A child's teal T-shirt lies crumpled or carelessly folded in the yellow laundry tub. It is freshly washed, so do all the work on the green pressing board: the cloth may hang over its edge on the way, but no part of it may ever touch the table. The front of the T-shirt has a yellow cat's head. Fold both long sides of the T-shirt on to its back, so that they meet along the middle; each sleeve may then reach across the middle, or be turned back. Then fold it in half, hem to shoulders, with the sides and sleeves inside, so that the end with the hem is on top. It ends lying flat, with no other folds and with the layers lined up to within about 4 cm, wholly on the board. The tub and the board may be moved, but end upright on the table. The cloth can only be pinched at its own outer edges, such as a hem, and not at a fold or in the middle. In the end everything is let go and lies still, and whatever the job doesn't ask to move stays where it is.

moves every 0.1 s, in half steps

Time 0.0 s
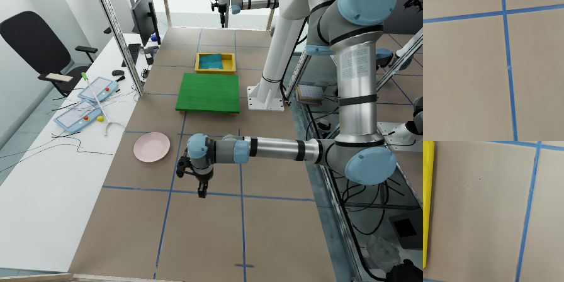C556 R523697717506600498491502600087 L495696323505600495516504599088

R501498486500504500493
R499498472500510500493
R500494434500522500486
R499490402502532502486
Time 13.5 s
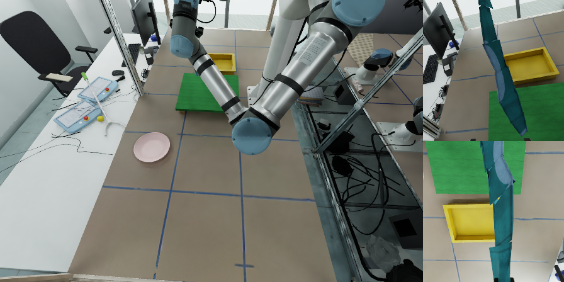C556 R468583553503588547400500505012 L470603472488568573597522495054

R497500494
hold
hold
hold
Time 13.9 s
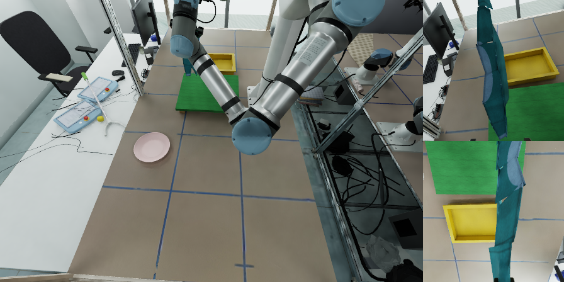C556 R468583552503588547400500505012 L470603472488568573597522495054

hold
hold
hold
hold
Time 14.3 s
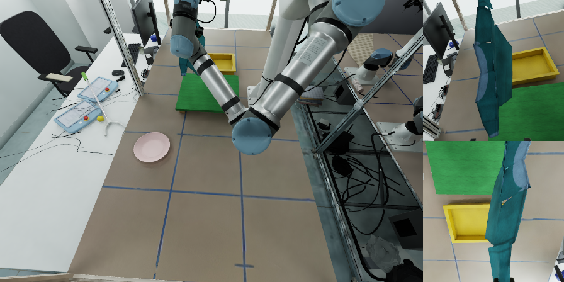C556 R468583552503588547400500505012 L470603472488568573597522495054

hold
hold
hold
hold
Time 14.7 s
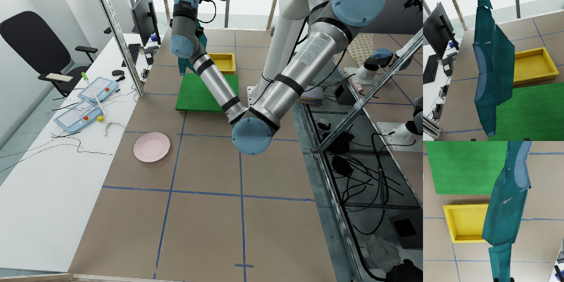C556 R468583552503588547400500505012 L470603472488568573597522495054

hold
hold
hold
hold
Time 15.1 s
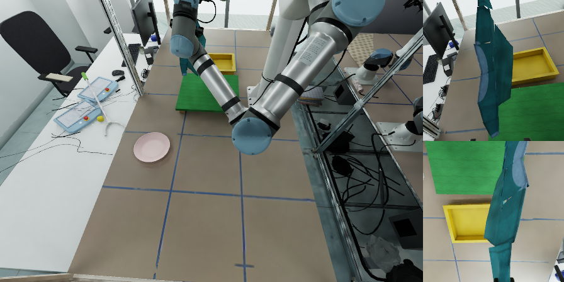C556 R468583552503588547400500505012 L470603472488568573597522495054

hold
hold
hold
hold
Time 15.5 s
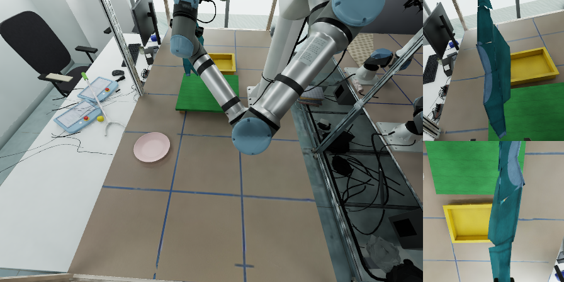C556 R468583552503588547400500505012 L470603472488568573597522495054

hold
hold
hold
hold
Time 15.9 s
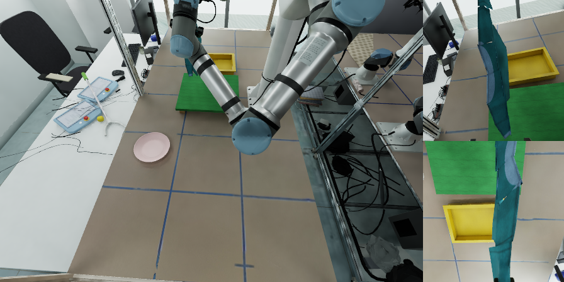C556 R468583552503588547400500505012 L470603472488568573597522495054

hold
hold
hold
hold
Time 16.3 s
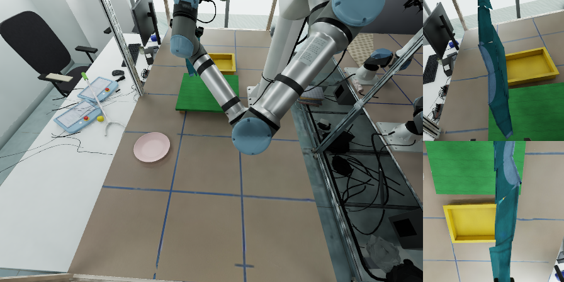C556 R468583552503588547400500505012 L470603472488568573597522495054

hold
hold
hold
hold
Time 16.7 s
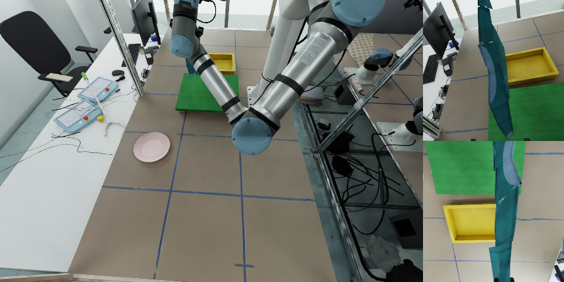C556 R468583552503588547400500505012 L470603472488568573597522495054

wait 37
L496512504502502496500
L495524509503502494500
L490556519505504485500
L487582529508506479500
L480616542509508471500
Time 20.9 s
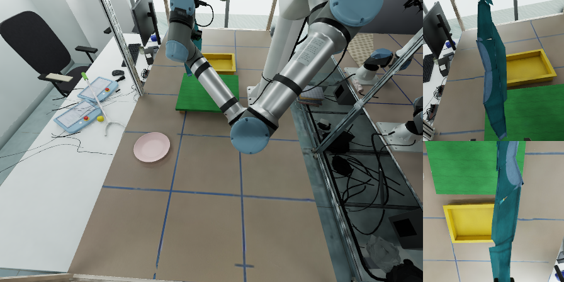C556 R468583552503588547400500505012 L469607473491567574598518495054

L477642548513510465500
L473660555514512460500
L471672557514512458500
L472678559516514456500
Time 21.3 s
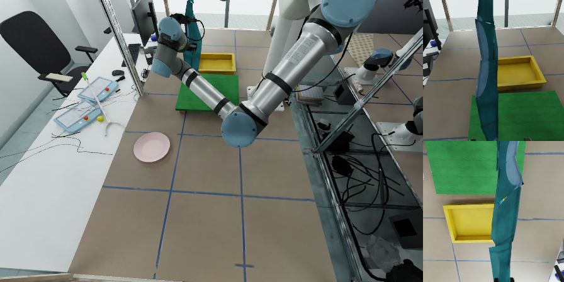C556 R468583552503588547400500505012 L465627480506563578600502491054

L472680559516514456500
L473680559516514456500
L474680561516514456500
L480666562514512460500
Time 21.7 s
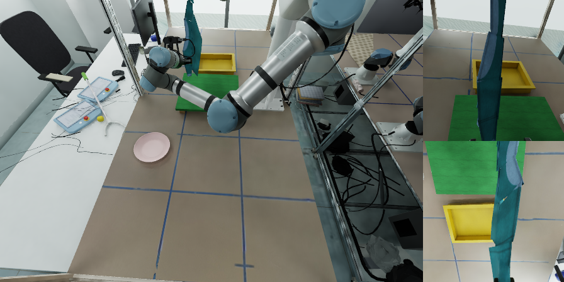C556 R468583552503588547400500505012 L461648487521555581598485485054

L486654564513510465500
L498628566509508473500
L509604569506506479500
L517578569505504487500
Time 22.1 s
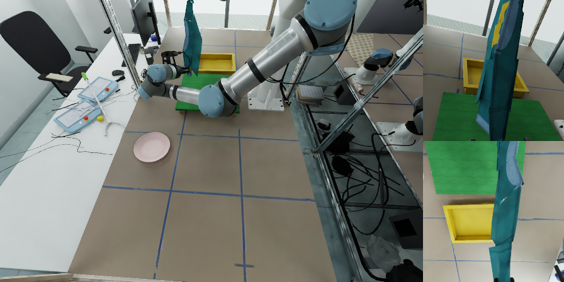C556 R468583552503588547400500505012 L459665494530549582595474481054

L523560568503502494500
L519542556
L517530547
L513518531500502500460
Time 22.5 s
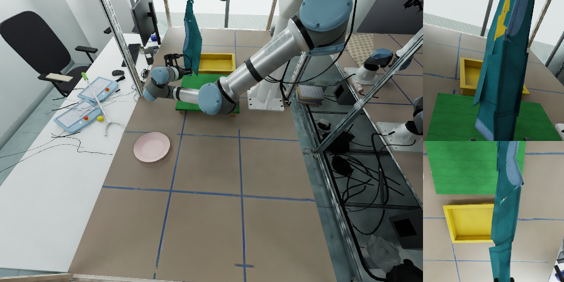C556 R468583552503588547400500505012 L461671501531547583594472480054

L510512519500502500460
L507506511500502500460
L505504508
L505502506500500500460
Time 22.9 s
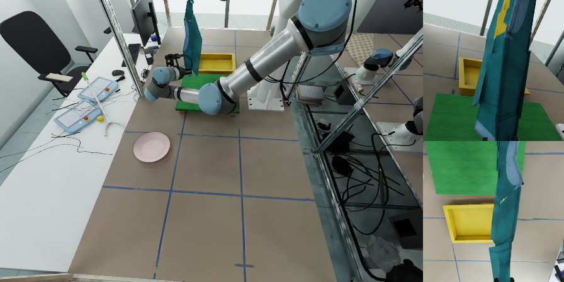C556 R468583552503588547400500505012 L462672502532547582594472480022

L503502506500500500471
L502500504500500500485
L502500502500500500486
L502500500500500500488
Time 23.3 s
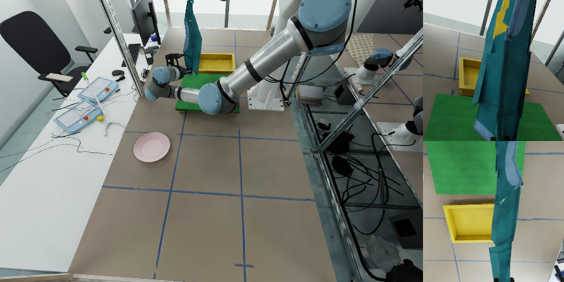C556 R468583552503588547400500505012 L462672503532547582594472480012

L500500500500500498488
L500500498500500500488
hold
hold
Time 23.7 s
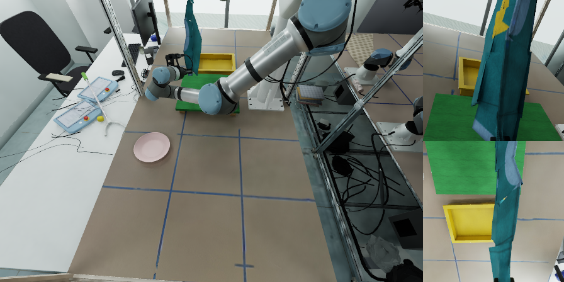C556 R468583552503588547400500505012 L463672503532547582594472480012

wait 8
R502502502 L502496500
R506504503498500500490 L506494497498500500490
R513510507494500501490 L512488495494500503490
R519514510492500501490 L519482492492500503490
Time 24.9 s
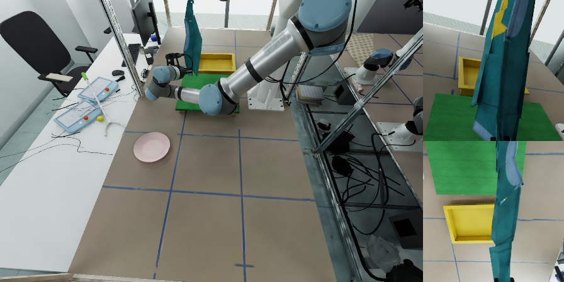C556 R468584552503589546400500505012 L463671503532548582594472480012

R526522516486500501490 L527474487488498505490
R532526519484500502490 L535468485485498508490
R541532526478500502490 L544458480481498510490
R547536530476500502490 L552450477479498512490
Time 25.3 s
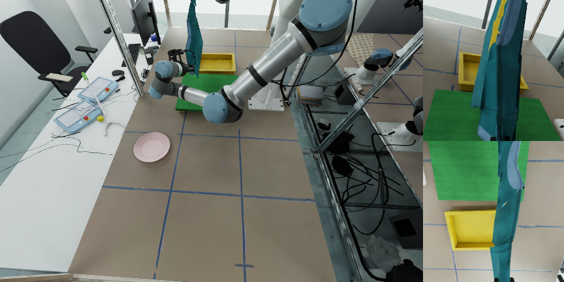C556 R472587554502592540400500505012 L466667501529554579595474483012

R556544535470500503490 L562440472475498512490
R564550540468502501490 L569434469471498515490
R570556543462502502490 L577426464467498515490
R577560547460502502490 L583420462466498517490
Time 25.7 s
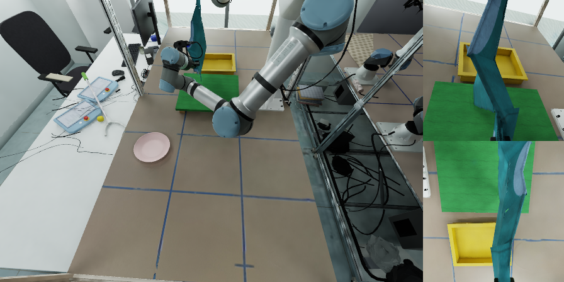C556 R479593559502596527400500505012 L473660498525564573597478486012

R581564550458500502490 L588414457464500518490
R585564550456500502490 L594410455462500520490
R585566552456500502490 L598406452460498520490
R587566552456500502490 L602404450458498522490
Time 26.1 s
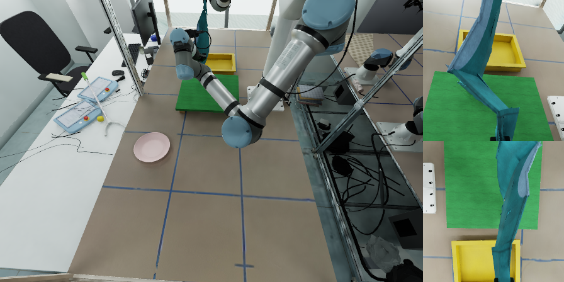C556 R488600564501599512400501505012 L481651495520573565598482489012

R587564552456500502490 L607402445458498522490
R587564552456502502490 L609402443456498522490
R591560548458502500490 L613406443458498518490
R593556545460502498490 L613412447459500516490
